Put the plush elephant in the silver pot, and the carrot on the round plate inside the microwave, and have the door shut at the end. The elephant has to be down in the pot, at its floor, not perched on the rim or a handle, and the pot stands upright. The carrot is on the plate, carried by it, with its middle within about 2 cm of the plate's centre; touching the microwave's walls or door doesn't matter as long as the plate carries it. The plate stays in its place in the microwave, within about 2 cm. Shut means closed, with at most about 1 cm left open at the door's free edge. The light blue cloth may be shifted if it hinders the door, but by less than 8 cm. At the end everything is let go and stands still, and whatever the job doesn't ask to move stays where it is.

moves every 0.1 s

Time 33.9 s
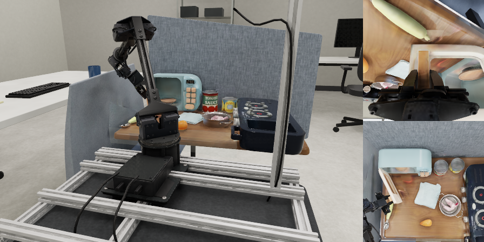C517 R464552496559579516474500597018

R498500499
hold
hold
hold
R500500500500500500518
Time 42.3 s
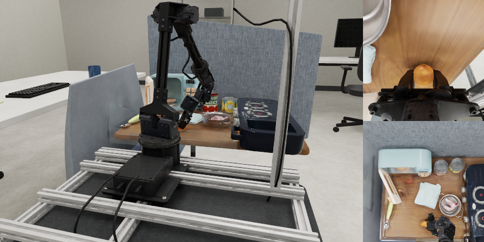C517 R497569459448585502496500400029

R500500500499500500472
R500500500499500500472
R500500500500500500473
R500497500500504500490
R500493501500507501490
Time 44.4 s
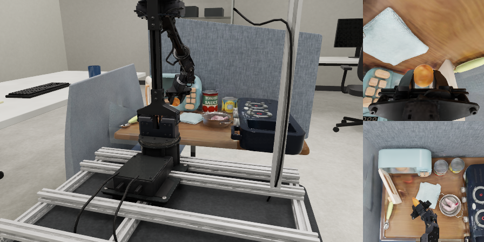C517 R491554485474580554409498459028

R497497526502517499490
R498497526502517499490
R498499527503515499490
R498499529503514499490
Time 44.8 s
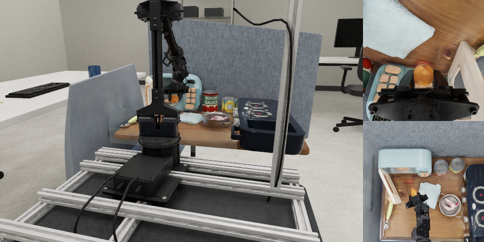C517 R490554496488579560401498483028

R496500534505512499490
R494501536507509499490
R495501523505505499490
R495501519504502499490
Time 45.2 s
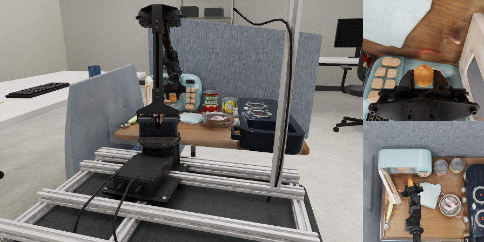C517 R488555507496575566400499495028

R496499522506502500490
R495500522506502500490
R496500517504502500490
R497499515503500499490
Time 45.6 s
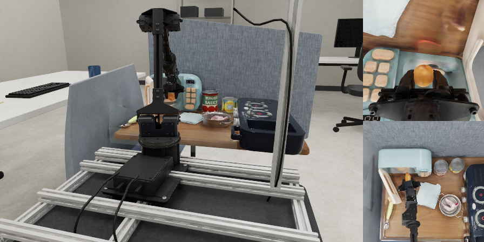C517 R487556514498571570400499498028

R499499509
R499498508503500499490
R499498508503501499490
R498499509
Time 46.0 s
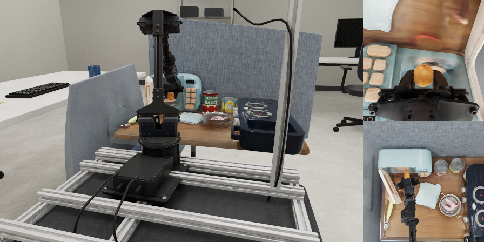C517 R486556517499569572400499499028

R498498509503500499490
R498498509503500499490
R499498508
R500498505
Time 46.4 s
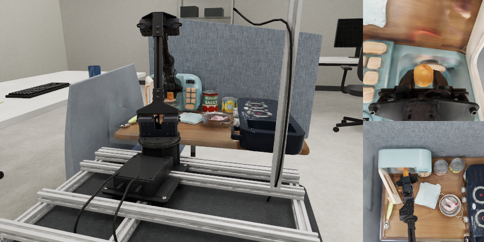C517 R486556519499568573400499500028

R500497503
R500496502
R500497502
R500497502
R500497502
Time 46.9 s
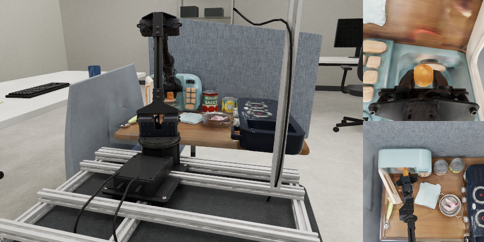C517 R486556520499568574400500499028

hold
hold
R497500507502501500490
R494501513503502500490
R491503518503501499490
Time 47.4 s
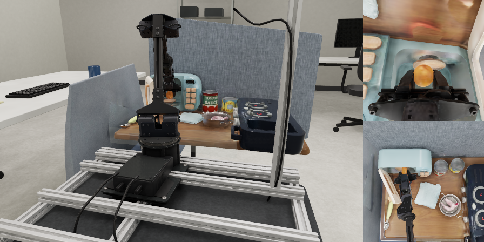C517 R484556523501565576400500502028

R491504520502501499490
R493503518502502500490
R496503510
R499503507
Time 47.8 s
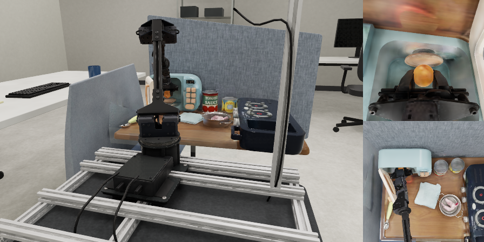C517 R482556530502562578400500503028

R500504509500501500490
R500504508
R500505506500501499490
R499504506
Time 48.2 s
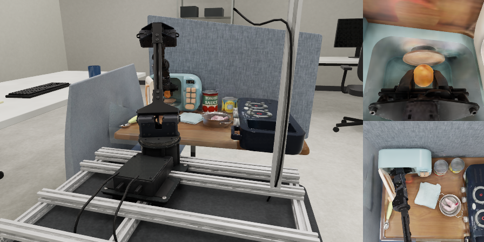C517 R482557533504561579400500504028

R500503505
R500504503
R502507502
R502506501
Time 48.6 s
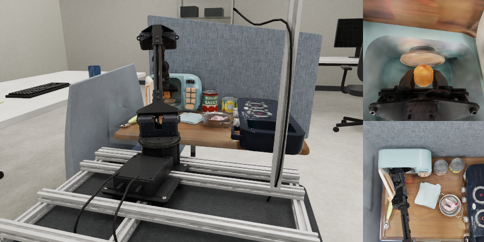C517 R481558535503561579400500504028

R501504500
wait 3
R502501499
hold
hold
R501500499500501500515
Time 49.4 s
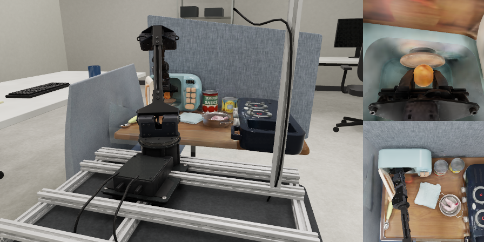C517 R482559535504561579400500505028

R501500499500501500515
R500501499500500500513
hold
hold
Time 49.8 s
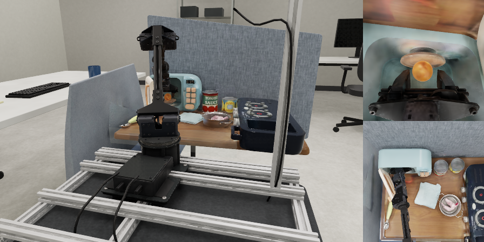C517 R482559535504561579400500505042

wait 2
R500496495
R499492490
R503487480498501500500
R506479473497501500500
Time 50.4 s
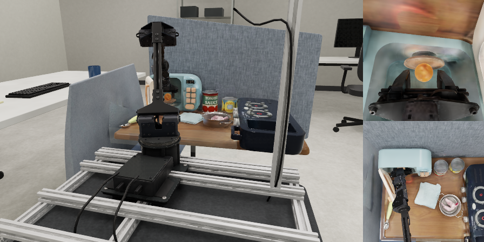C517 R482557530504563578400501505042

R512472469495503501500
R516471466491505501500
R515463468490506502460
R515457470489507502460
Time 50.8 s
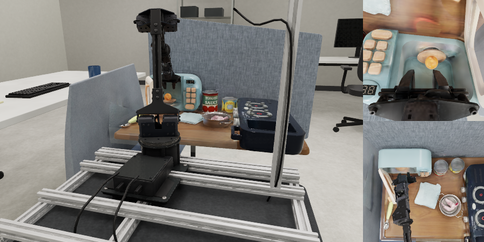C517 R486545517508574567401501510018

R501456474490507502473
R490459478491508502493
R478469482495510502500
R469479483497510501500
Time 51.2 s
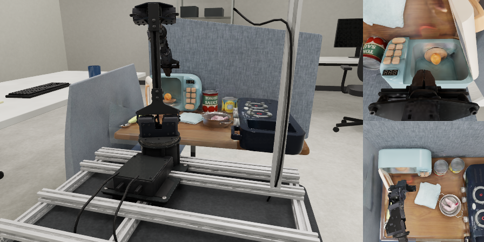C517 R483532507515582555403500526000

R470488485496507501500
R471492487497507500500
R469495486498509500500
R464497485498509501500
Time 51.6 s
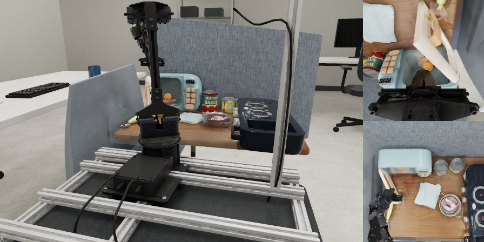C517 R471531502521585549408500539000

R477497491499505500500
R479503491499507500500
R474511488498512501500
R475510490498508501500
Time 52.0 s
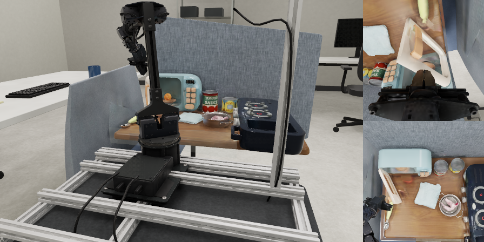C517 R461531497525585546414498550000

R482517493497507500500
R490523495497509500500
R493523496497508500500
R492519496498506500500
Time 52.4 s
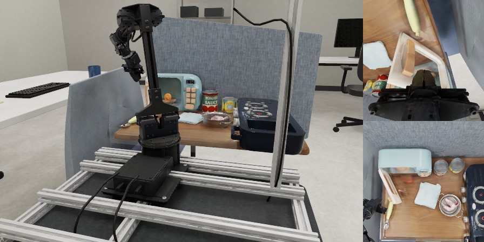C517 R457537496528587541420497560000

R496513497499504500500
R498512497498502500500
R498511498499502500500
R498512498499503499500
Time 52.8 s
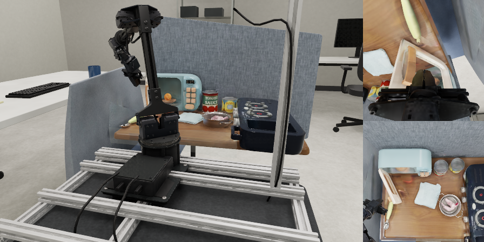C517 R456541495530588538424498565000

R498511499
R498510499499501500500
R498510499499502501500
R498509499
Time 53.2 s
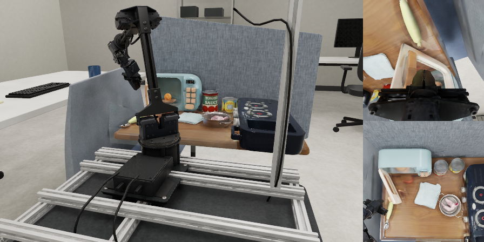C517 R456544495531588536426499567000

R498506500
R498504500
R498503500
R498502500
R498502500
R498503500
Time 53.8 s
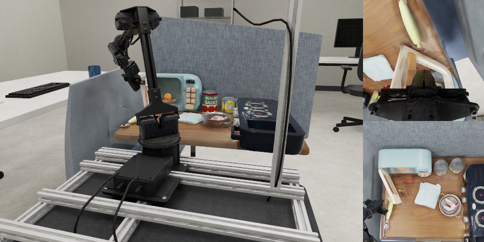C517 R456545495531588536426499567000

R499502500
R499500499
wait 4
R507501501501499500500
R513502502501498499500
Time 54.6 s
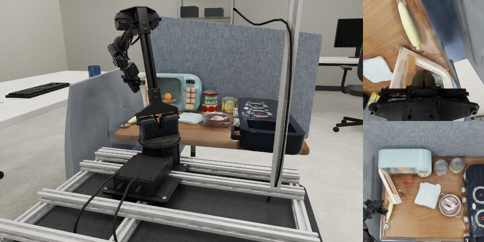C517 R455547495530588536425499566000

R525502504501494498500
R535501507502491498500
R543499509504491498500
R541497509504489497500
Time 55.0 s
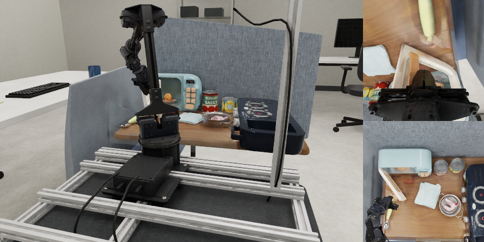C517 R467549497526587542416499554000

R538497512504489497500
R537497515505489497500
R536498518505489498500
R533498519504489498500
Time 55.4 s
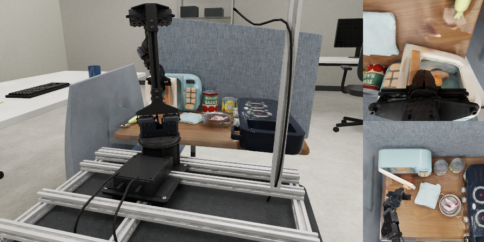C517 R480548503521582553407501537000

R521499512502494499500
R517499512502496500500
R514498515503494500500
R516498515503495499500
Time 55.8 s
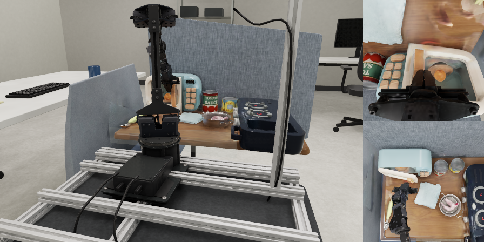C517 R486548508517581557404501528000

R511499509502497499500
R508498509502498500500
R508498509501497500500
R509499510501498500500
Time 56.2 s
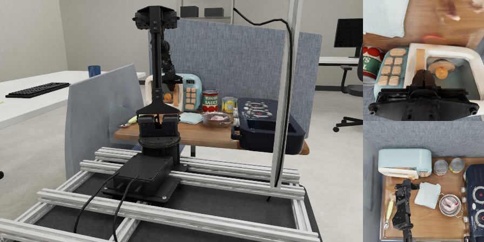C517 R489548511515580558403501523000

R509499508502498500500
R508499508
R506498506
R506498506501498500500
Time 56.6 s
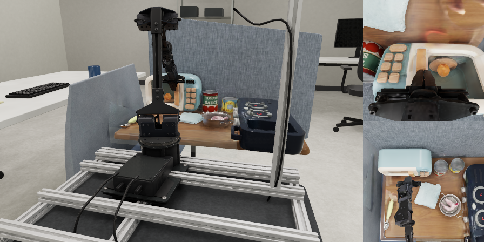C517 R490548513513579560402501521000

R506498506501497500500
R506499505
R505499504
R505498503
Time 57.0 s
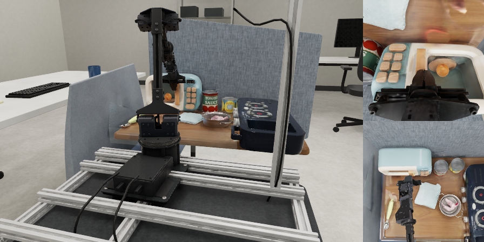C517 R490548514512579560402501519000

R505499502
R505499502
R504499502
R504499502
R503498501
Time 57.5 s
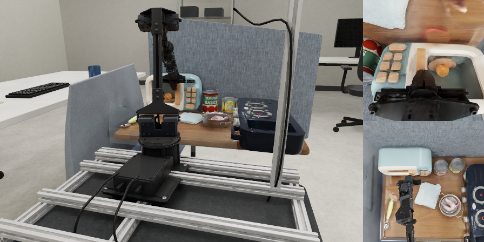C517 R491547515512579560402501518000

R503499501
R503499501
R502499500
hold
R500498493
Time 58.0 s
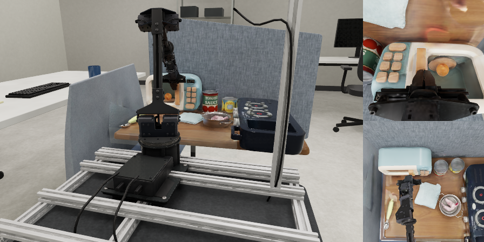C517 R491547515512579561402501518000

R499497485
R501493476497501501540
R502491472494502501540
R498490473494501501540
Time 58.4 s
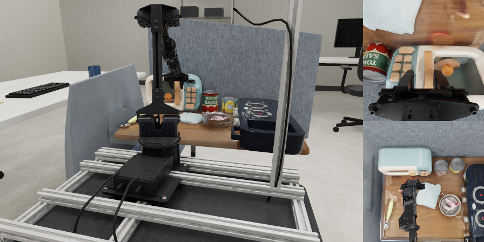C517 R493545508513580559402500521037

R497495476494500501523
R497497483496500501509
R498498486496500501500
R497499486495499501500
